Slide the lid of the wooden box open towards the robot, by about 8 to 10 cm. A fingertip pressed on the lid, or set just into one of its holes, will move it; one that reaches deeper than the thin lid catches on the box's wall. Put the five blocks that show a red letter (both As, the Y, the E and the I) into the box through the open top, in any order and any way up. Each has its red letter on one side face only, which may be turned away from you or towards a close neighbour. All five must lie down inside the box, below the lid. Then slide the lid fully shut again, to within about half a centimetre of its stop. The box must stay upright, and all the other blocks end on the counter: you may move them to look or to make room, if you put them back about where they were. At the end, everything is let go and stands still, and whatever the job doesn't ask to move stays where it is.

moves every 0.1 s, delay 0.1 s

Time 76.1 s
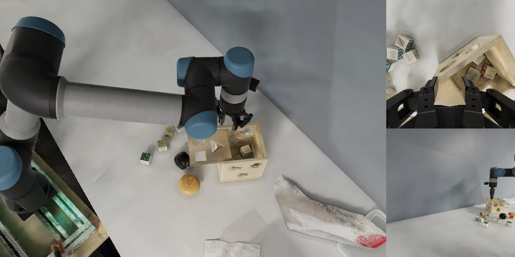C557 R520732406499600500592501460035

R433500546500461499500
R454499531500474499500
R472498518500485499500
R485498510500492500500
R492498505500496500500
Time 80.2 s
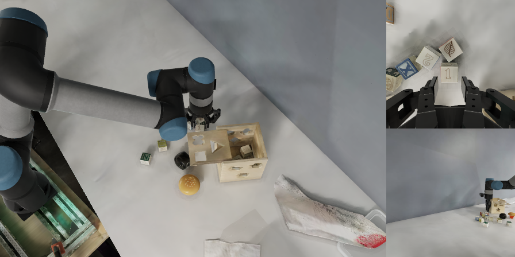C557 R504759418500600500600500492035

R499522500500502500500
R499518500
R499513500
R498509500
R498507500
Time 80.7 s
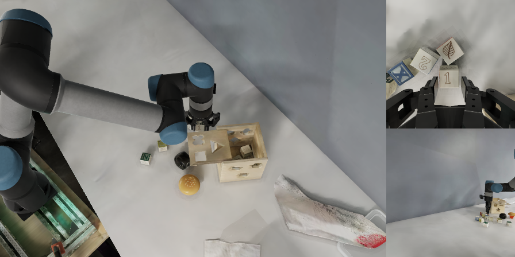C557 R504763418501600500600499490035

R498505500500500501477
R499503500500500501477
R499502500500500501477
hold
R499500500500500501484
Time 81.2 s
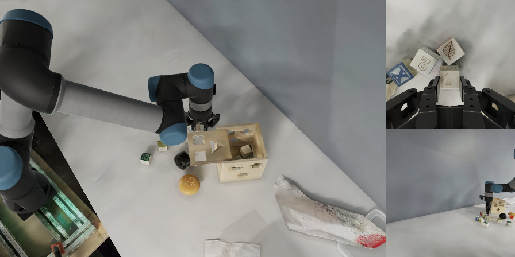C557 R504764418500600500599500490028

R499500500500500501484
R499494500500500500484
R499489500
R500483500
R500477500
R501473500
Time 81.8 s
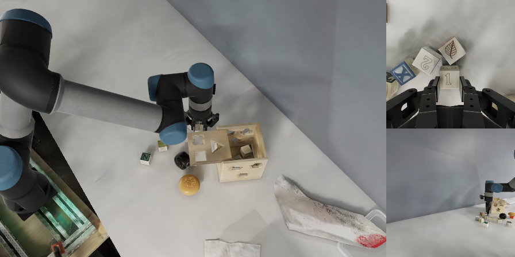C557 R503762418500600500599500490028

R502471500
R502470501
R502470501
R502474501
R502473500
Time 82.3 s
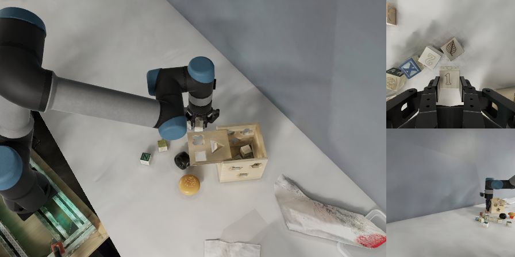C557 R503755418499600500599501490028

R502473500
R502471500
R502470500
R502469500
R502469500
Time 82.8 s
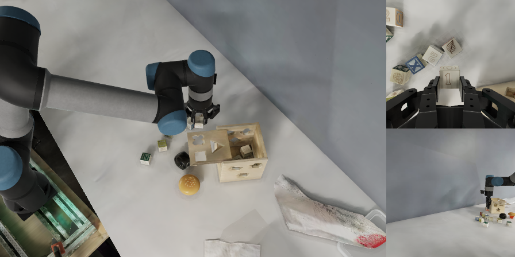C557 R503749418499600500599501490028

R502469500
R502469500
R502473500
R502473500
R502473500
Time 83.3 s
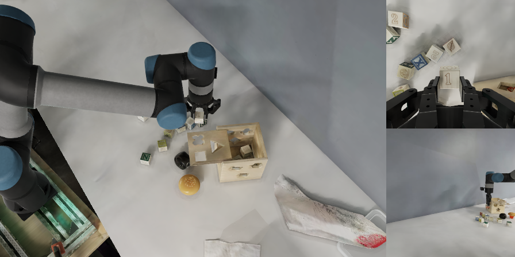C557 R503742418499600500599501490028

R502471500
R502470500
R502469500
R501469500
R501469500
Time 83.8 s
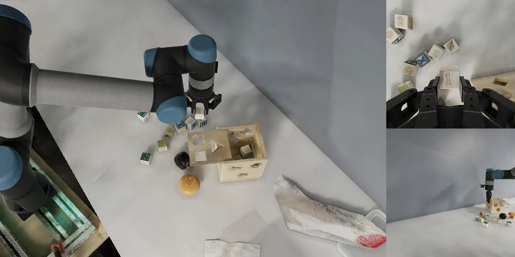C557 R503735418499600500599501490028

R501469500
R501473500
R501477500
R501481500
R501485500
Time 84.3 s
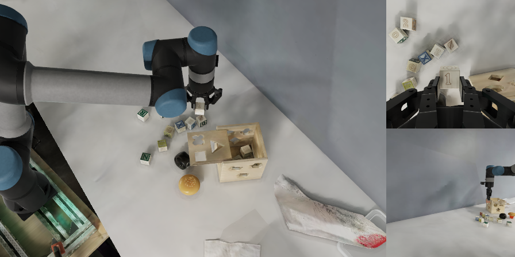C557 R503729418499600500599501490028

R501488500
R501491500
R501492500
R501493500
R501495500
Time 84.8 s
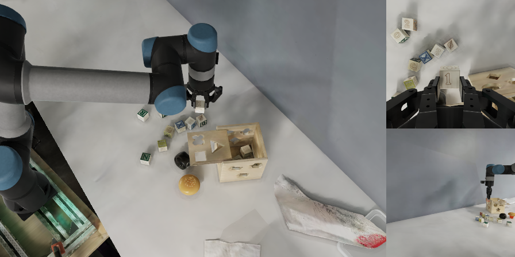C557 R503726418500600500599500490028

R501498500
hold
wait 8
R505501497500503501490
R519500488500510501490
R539499475500521501490
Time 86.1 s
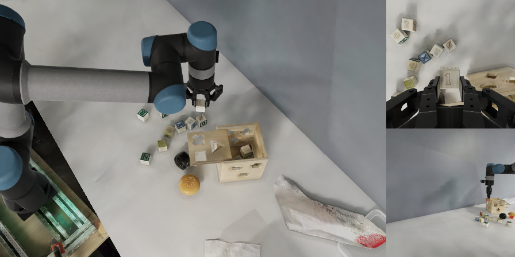C557 R504725417500600500599500489028

R560498459500532501490
R577498444500542500490
R585499433500548500490
R585501428500549500490
R575503431500545500490
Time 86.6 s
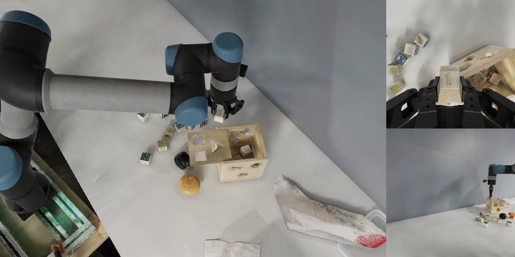C557 R524725403500600500588500453028

R558503443500536500490
R538503460500524500490
R522502476500515500490
R512501487500508500490
R506500493500504500490
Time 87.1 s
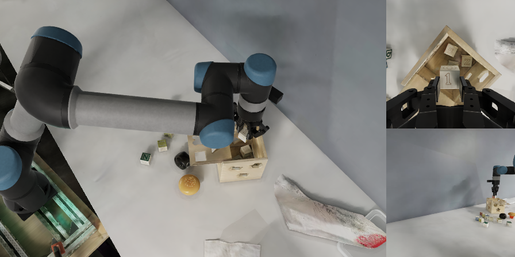C557 R538726390500600500571500429028

R503500497
R502500498
hold
hold
hold
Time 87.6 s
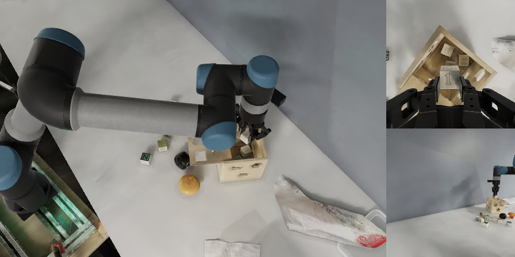C557 R539726389500600500569500428028

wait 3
R500506501501500499490
R501512502502500498490
R501517503503500497490
R502521503504500496490
R502522503504499496490
R502522503504499496490
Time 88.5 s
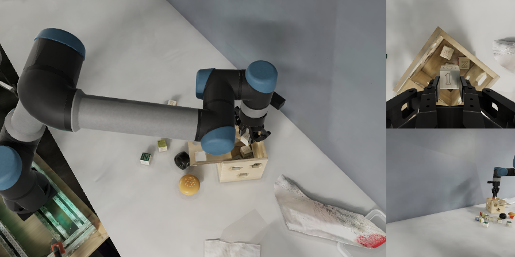C557 R539731389502600503569500428028

R501522503504499496490
R501522503504500495490
R501518503503500496490
R501517503504500496490
R501517503504500496490
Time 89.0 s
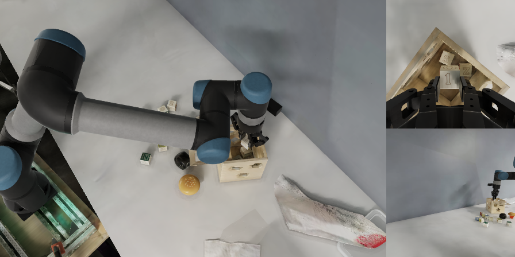C557 R540738390506600507569500428028

R501518503504500496490
R501520503504500495490
R501521503504500495490
R501522504504500495490
R501523504504499495490
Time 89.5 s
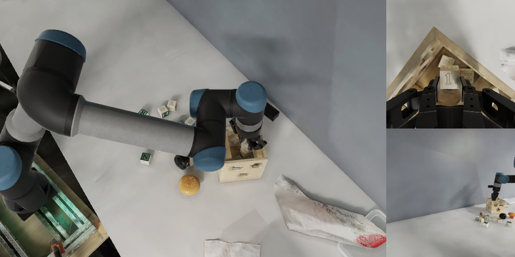C557 R541744391511599511569500428028

R501523504504499495490
R501524504504499496490
R501522503504500496490
R501520503504500497490
R500516502503500498490
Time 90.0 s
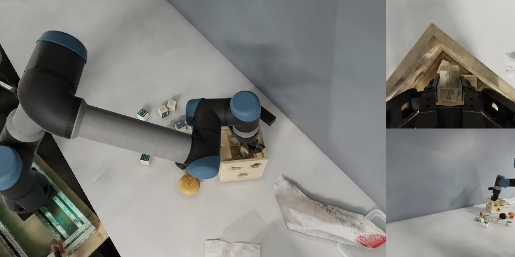C557 R542750392516598515569500428028

R500512501
R499509501501500499514
R499506501501500500507
R498505501501500500507
R498504500500500500507
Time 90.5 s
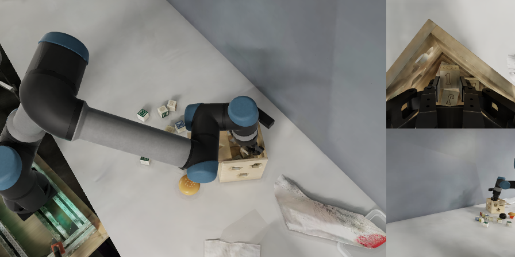C557 R542753392517597516569500428034

R498503500
R498503500
R498496499499500501500
R498489499498500502500
R498482498497500503500
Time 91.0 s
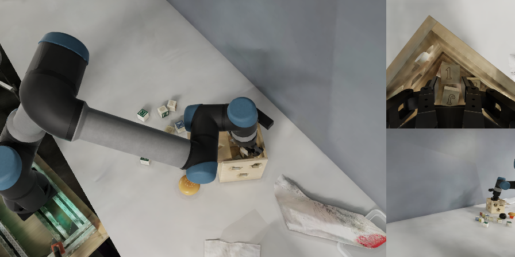C557 R542754392516597516569500428035

R498476498496500504500
R499472498496499504500
R499469498496499503500
R499468498496499503500
R499471499496500502500
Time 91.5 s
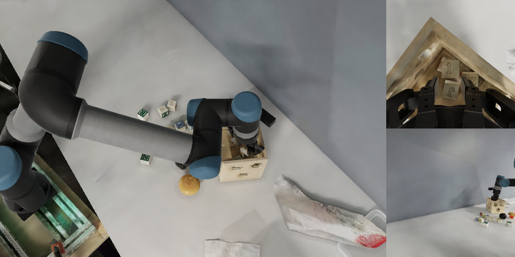C557 R541749391511599512569501428035

R499471499496500503500
R498470498495500504500
R498469498494500504500
R498468497494500505500
R498467497494500505500
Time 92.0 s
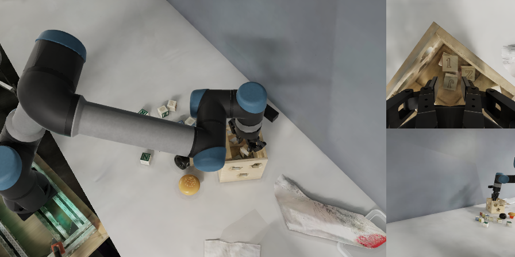C557 R540742390507599508569501428035

R497467497494500505500
R497468497494499505500
R497472498494499505500
R498479499495499504500
R499485500497500502500
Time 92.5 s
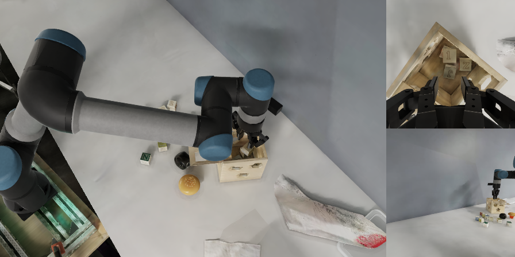C557 R539734388501600502569501428035

R500490501
R501493501
R501495502
R501496502
R501496502
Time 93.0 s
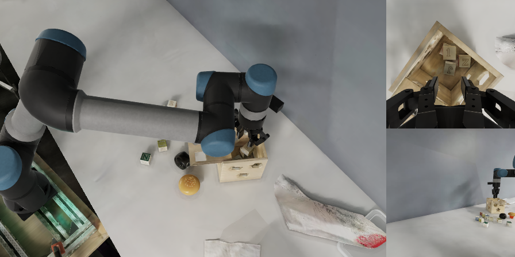C557 R538732388500600500569500428035

R501497501
R501498501
hold
hold
hold
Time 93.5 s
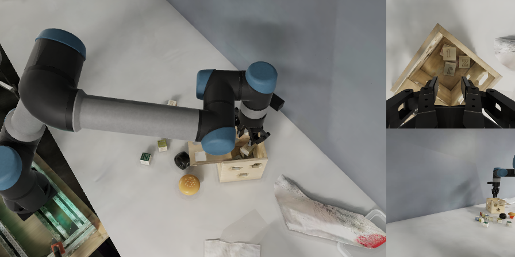C557 R539731389500600500569500428035

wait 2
R493501510500501501500
R477500536500505501500
R453500570500510501500
R427499600500514500500
R435498587500513500500
R421499593500514499500
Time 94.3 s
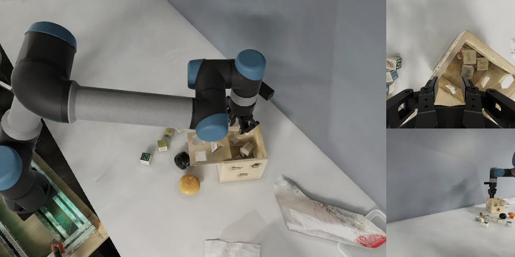C557 R528732406499600500563500422035

R418499587500514499500
R426500573500512499500
R444499552500509500500
R464499532500506500500
R480499516500503500500
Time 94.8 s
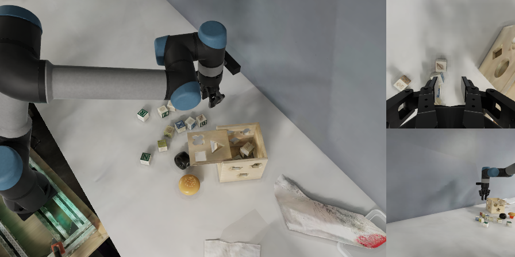C557 R508732428500600500553500415035

R489498508
R494498503
R497498501
R498498500
hold
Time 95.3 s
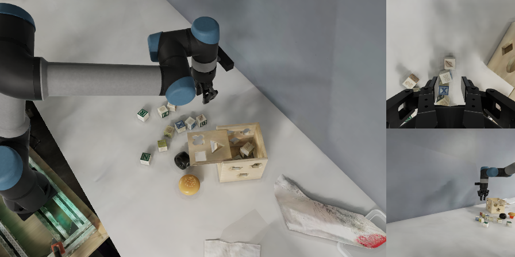C557 R505732430500600500552500415035

hold
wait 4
R502516500
R503549500
R502581500
R500590500
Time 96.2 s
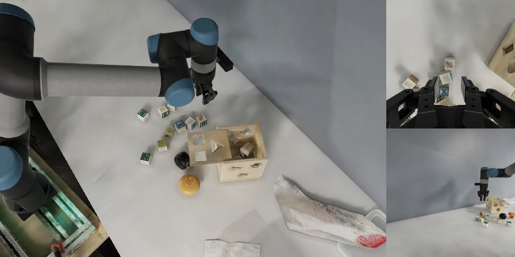C557 R506737430500600500552500415035

R498574499
R497551499
R498530499
R498517499
R499510500
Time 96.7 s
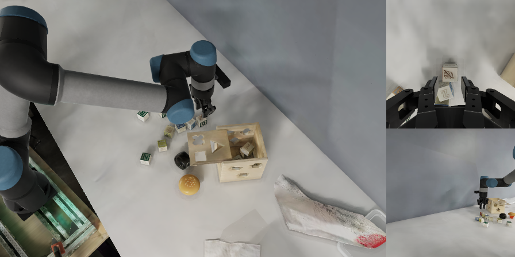C557 R505754430501600500552500415035

R499506500
R500503500
hold
hold
R500498500
